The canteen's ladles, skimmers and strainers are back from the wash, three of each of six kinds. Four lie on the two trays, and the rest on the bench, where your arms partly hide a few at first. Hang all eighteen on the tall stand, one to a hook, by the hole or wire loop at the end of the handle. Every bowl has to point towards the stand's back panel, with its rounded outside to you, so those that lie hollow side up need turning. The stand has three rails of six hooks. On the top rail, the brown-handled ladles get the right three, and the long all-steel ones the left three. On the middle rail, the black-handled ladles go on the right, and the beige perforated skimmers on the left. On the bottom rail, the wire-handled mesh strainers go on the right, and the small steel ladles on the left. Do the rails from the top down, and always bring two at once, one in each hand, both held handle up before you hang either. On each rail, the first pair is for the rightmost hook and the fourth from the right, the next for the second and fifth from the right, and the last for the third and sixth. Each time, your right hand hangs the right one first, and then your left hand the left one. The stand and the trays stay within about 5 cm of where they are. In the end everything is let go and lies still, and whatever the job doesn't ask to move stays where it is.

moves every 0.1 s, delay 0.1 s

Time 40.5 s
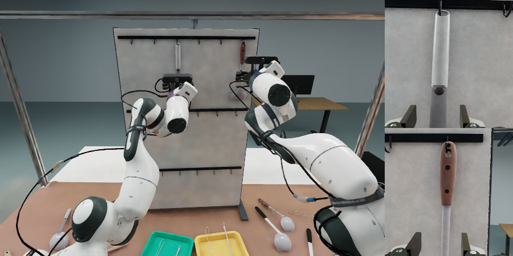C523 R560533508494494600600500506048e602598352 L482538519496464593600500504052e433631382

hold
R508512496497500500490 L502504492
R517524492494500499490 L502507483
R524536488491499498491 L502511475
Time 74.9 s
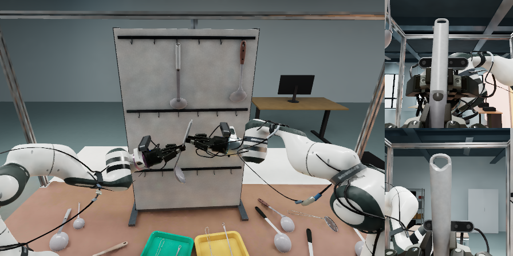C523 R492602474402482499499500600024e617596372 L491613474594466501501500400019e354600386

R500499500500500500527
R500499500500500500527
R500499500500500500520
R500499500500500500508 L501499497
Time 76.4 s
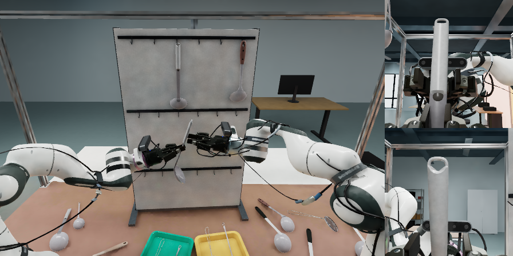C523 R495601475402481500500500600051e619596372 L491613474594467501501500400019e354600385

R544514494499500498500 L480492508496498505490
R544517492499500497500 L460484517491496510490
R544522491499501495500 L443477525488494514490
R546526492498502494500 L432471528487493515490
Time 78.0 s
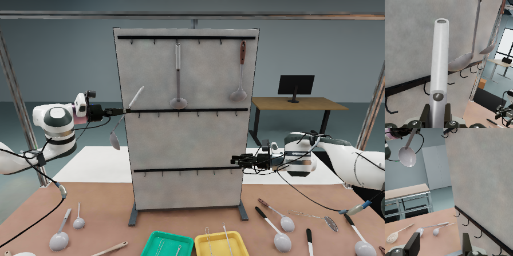C523 R551639486406516530533517593051e643593356 L421573496581511558559475423019e341598349

R549545502492511486500 L440441492499474499490
R549545502492511486500 L443440489501473498490
R549545502492511486500 L448437484503473497490
R549544502492511486500 L452436481504473497490
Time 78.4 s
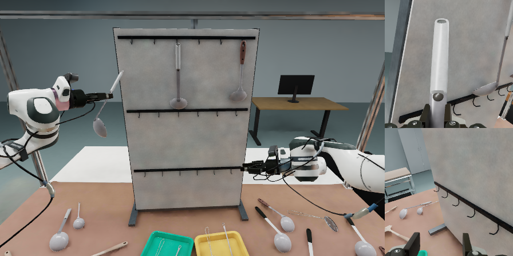C523 R565652489413529539545519587051e644593354 L403553493562510578577476441019e347598339

R549543503492511486500 L459434476506473496490
R549543503492511486500 L464432473508473495490
R549543504492511487500 L473431469511474495490
R549544505492511486500 L481431465513475495490
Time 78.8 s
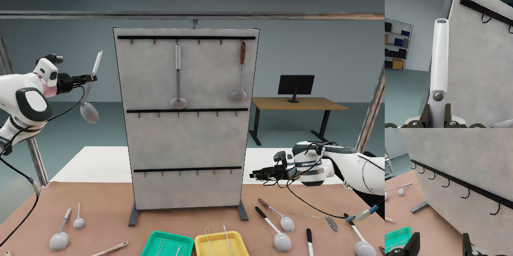C523 R580664491422542545557520580051e644593352 L393532484540500592589477461019e359598330

R549545506491511486500 L494433463515476495490
R549547508491511485500 L503434462516477496490
R549549510491512485500 L521441465518480497490
R549551512491512484500 L533447468519482498490
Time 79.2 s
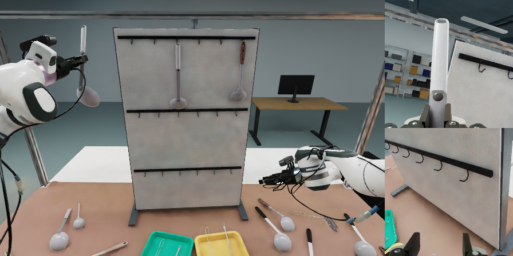C523 R595675493432554549567519571051e643593353 L396511472519483597595479478019e375599325

R549552513491512484500 L547461477518485500490
R549552513491511484500 L555473484517488502490
R550551514491511484500 L559489496514491504490
R551551514491511484500 L560500504511494504490
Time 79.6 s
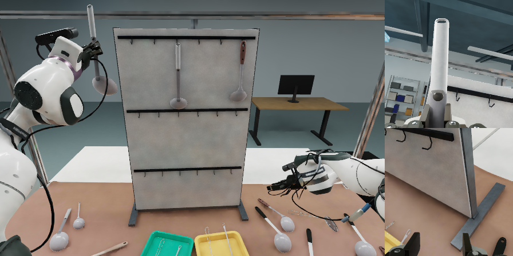C523 R609688495445566551577516562051e640593358 L417502466509466594598485485019e393602327

R550550515491512485500 L555514514507496505490
R550549517491512485500 L551522521504497505490
R548550520492511485500 L545529528501499505490
R547551522492510485500 L540533532499500505490
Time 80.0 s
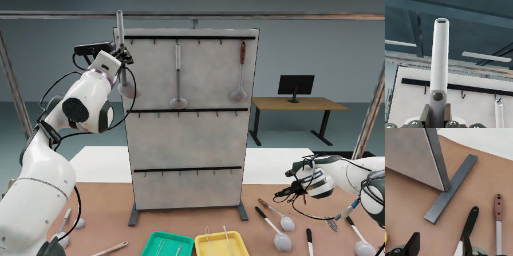C523 R623702497459576551585512551051e636593366 L440511472512463592599493485019e406606331

R543553525492510486500 L535534539498500505490
R540554526493509486500 L531533544498501504490
R533554528494508487500 L524527551498501503490
R527554530495507489500 L519520556499501503490
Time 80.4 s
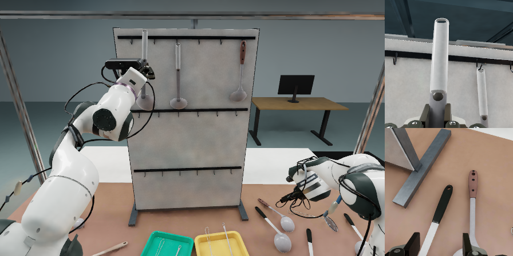C523 R634716501472583548590506543051e631596378 L455527485515469594599500484019e413608339

R516554532496506492500 L509506561500502501490
R510554534498504493500 L501494565
R507540528499502494500 L493483545502502498490
R506526521500501495500 L489475524503502497490
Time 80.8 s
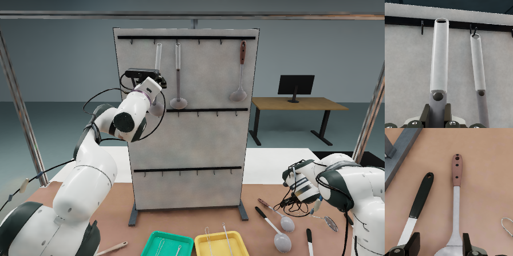C523 R637730508478586545592503538051e625602390 L461536504516473595599503484019e416608351

R506512514501500496500 L489472504503502497490
R505502510502500498500 L492474494503502497490
R504498507503500498500 L493479493502502497490
R504498506 L492483495501502498490
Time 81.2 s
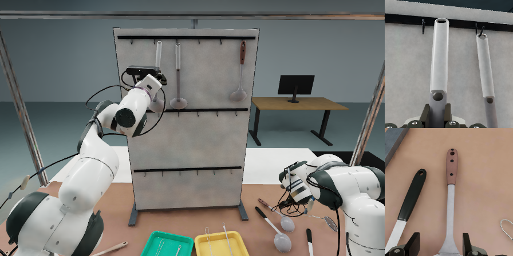C523 R638733510479587545592502538051e623605395 L460533506517471594599503483019e415607357

R503499504 L490486497
R501501502 L491490498
L494495499
hold
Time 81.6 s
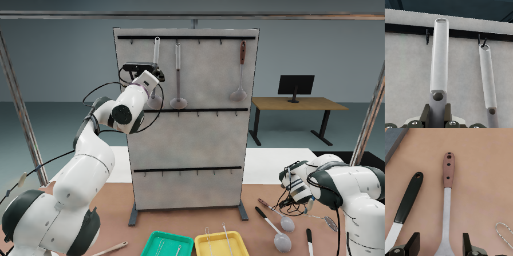C523 R638732511480586547592500538051e623605396 L457529505518470594598501482019e413605357

L502502499
L503503499
L502503499
L501503500
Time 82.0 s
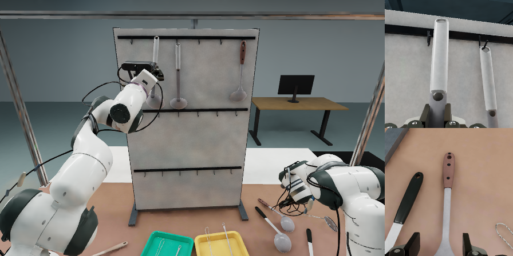C523 R638733511481586547592500538051e623605396 L458529505519471594598501481019e412605357

L499503501
L499503501
L499503501
hold
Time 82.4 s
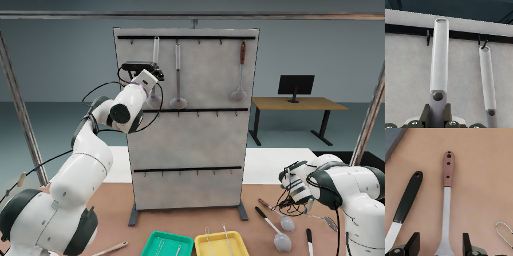C523 R638733511481586546592500538051e623605396 L458529505518471594598501481019e412605357

hold
hold
hold
hold
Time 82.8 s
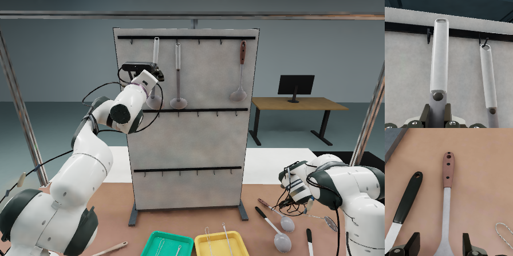C523 R638733511481586547592500538051e623605396 L458530505518471594598501481019e412605357

hold
L498498500
L498498500
L497498500
L498498500
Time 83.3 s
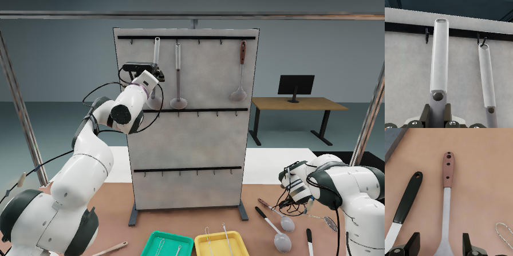C523 R638733511481586547592500538051e623605396 L458529505518471594598502481019e413605357

hold
hold
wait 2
R497513507
R494526513
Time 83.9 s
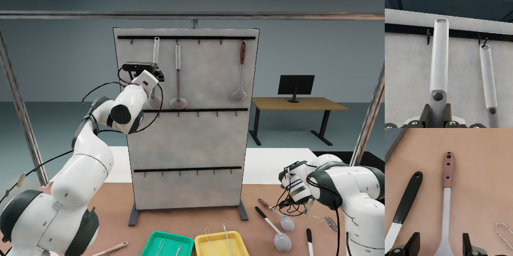C523 R638733511481586547592500538051e622606397 L458529505518471594598502482019e413605357

R494527514
R495535518
R495535520498500499500
R496531520
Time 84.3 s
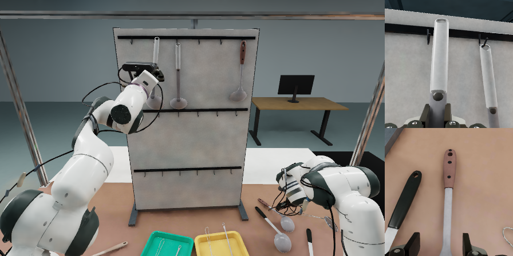C523 R636742515480587546592501538051e621611403 L458529505518471594598502482019e413605357

R496527519
R496522516
R496517514
R498510510
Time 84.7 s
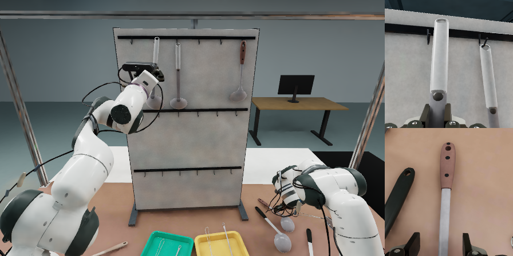C523 R635750519481587545592501538051e619617409 L458529505518471594598502482019e413605357

R499507509
R499505508
R499505507
R498506506
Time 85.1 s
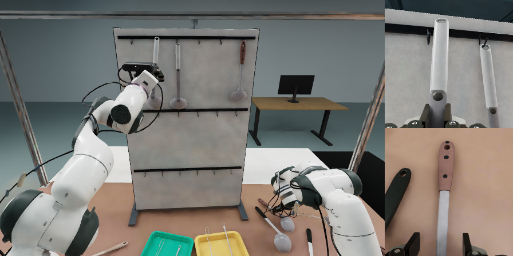C523 R634753521481587545592501538051e618620412 L458529505518471594598502482019e413605357

R498507506
R498507507
R499505506
R500503505
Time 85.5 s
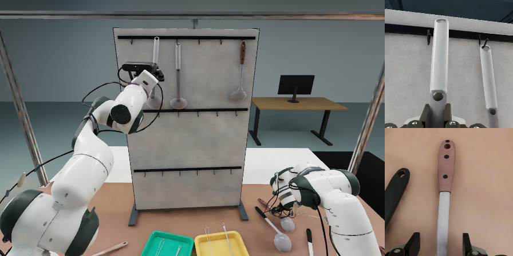C523 R634755522481587545592501538051e618621413 L458529505518471594598502482019e413605357

R501500504
R501498503
R501497502
R500497502
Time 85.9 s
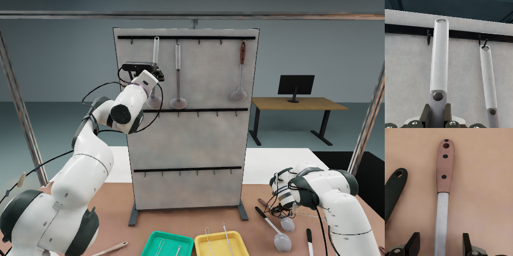C523 R634756523481587545592501538051e618622414 L458529505518471594598502482019e413605357

R500498501
hold
hold
hold
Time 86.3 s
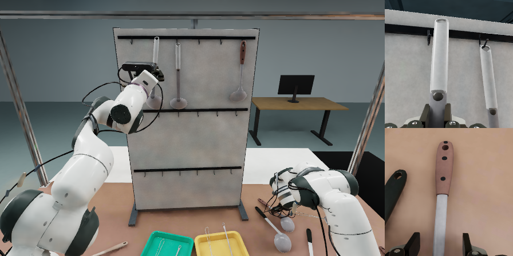C523 R634756523481587545592500538051e618622414 L458529505518471594598502482019e413605357

R500499499500500500460
R499499499500500500460
R499499499500500500460
R499499499500500500464
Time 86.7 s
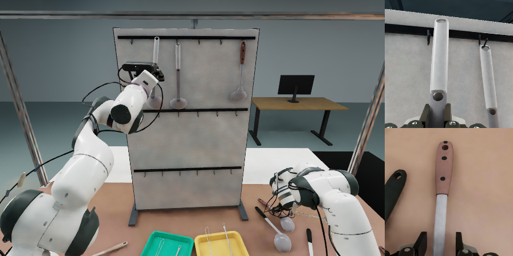C523 R634756523481587545592500538020e618622414 L458529505518471594598502482019e413605357

R500499499500500500479
R500499499500500500486
R500499499500500500486
R500499499500500500486
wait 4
R500487499
R500475499
R500464499
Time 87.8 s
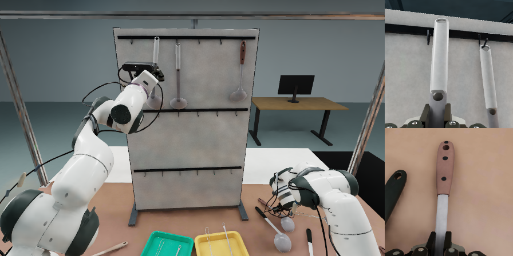C523 R634754524481587546592500538013e619621413 L458529505518471594598502482019e413605357

R500457497
R498455493
R497456489
R495470487497500502490
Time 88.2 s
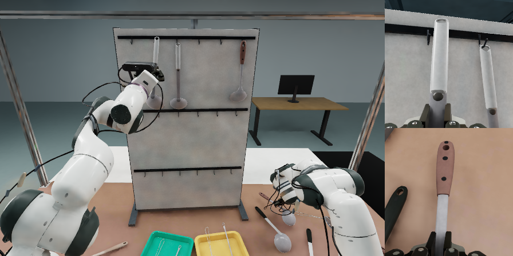C523 R635742526483586548593498538013e619617409 L458529505518471594598502482019e413605357

R495483487497500502490
R496494487496499502490
R498500489496499501490
R498501490496499501490
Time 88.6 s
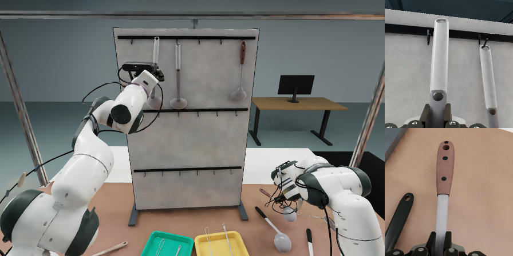C523 R634738525482586549593498538013e620613406 L458529505518471594598502482019e413605357

R497500492496499501490
R497499494497500501490
R498498496
R498497497
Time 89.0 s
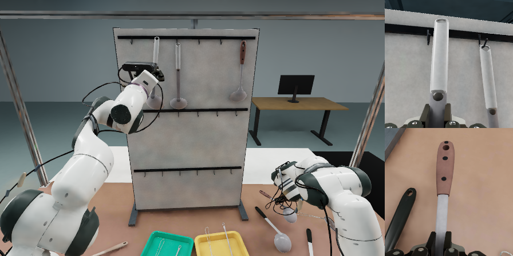C523 R634738523481587546593500538013e619613405 L458529505518471594598502482019e413605357

R499498498
hold
hold
hold
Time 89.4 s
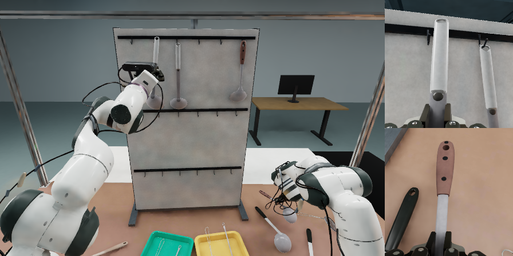C523 R634737523481587546593501538013e619612405 L458529505518471594598502482019e413605357

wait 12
R501485502
R501469504501501500490
R502449509503503502490
R501433513506505504490
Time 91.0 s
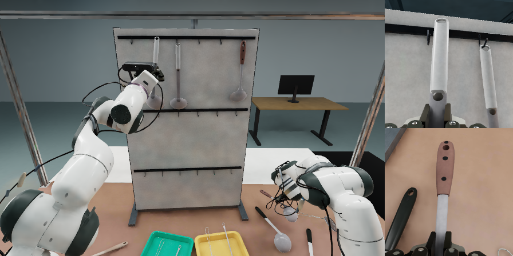C523 R635733524482587546593499537013e620610402 L458529505518471594598502482019e413605357

R502424518508508505490
R503421521510510506490
R504421522510511507490
R505422524511511506490
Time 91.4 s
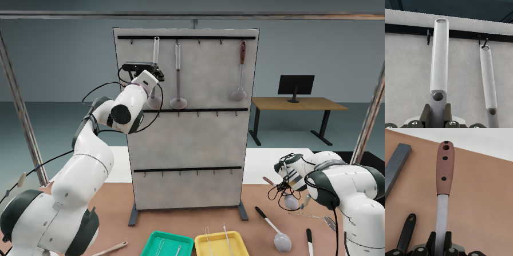C523 R636711530482582555596502529013e623605395 L458529505518471594598502482019e413605357

R507422524512511506490
R507421524513512505490
R508416522514512505490
R508411521514512505490
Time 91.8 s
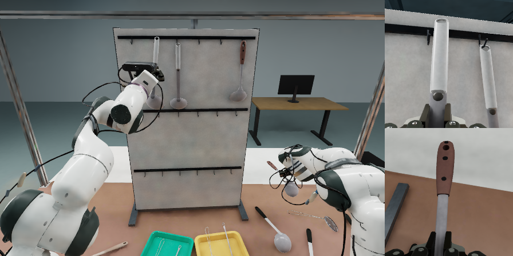C523 R639688536485574565598505518013e626601388 L458529505518471594598502482019e413605357

R507407518515512505490
R508404515516511505490
R507403511517511505490
R506403508517510505490
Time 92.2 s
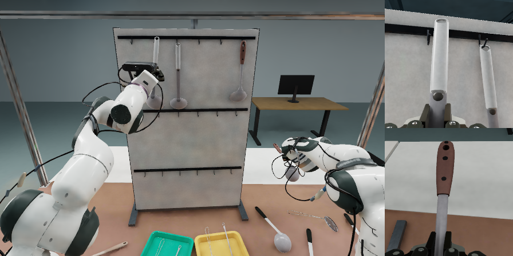C523 R642661541489563577599508507013e629597381 L458529505518471594598502482019e413605357

R504403504517510505490
R502403501517509505490
R500403497517509505490
R498403494518508505490
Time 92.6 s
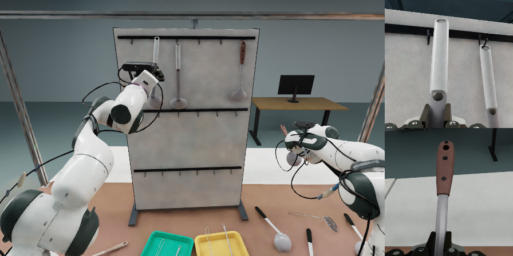C523 R645634541495550586599511499013e633595373 L458529505518471594598502482019e413605357

R495402491518507505490
R493402488519506504490
R490403485519505504490
R489403482519505504490
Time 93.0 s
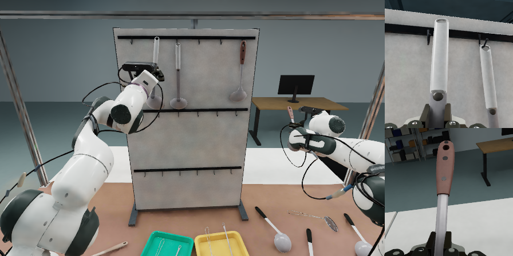C523 R644606538500535594599516494013e636593365 L458529505518471594598502482019e413605357

R485405479519504503490
R482406478519504503490
R477409475519503502490
R474411474519503502490
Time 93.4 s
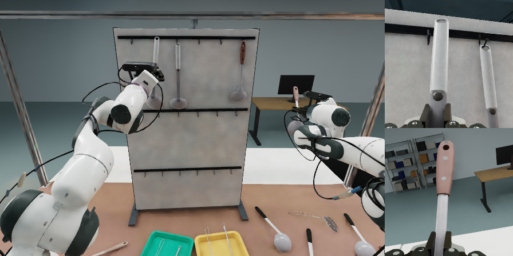C523 R639579530504518598598520493013e635592357 L458529505518471594598502482019e413605357

R470414471519502502490
R467416469518501502490
R462420467518500501490
R457422466518499500490
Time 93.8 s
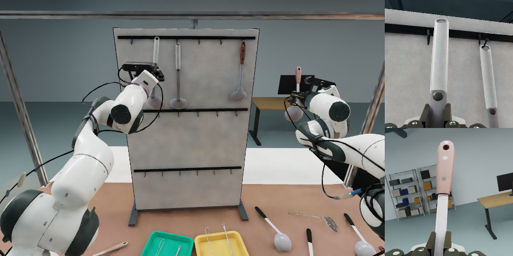C523 R629555521505501600597522495013e629592352 L458529505518471594598502482019e413605357

R451427465518498500490
R447431465518497499490
R442438464517496499490
R438444464517496498490
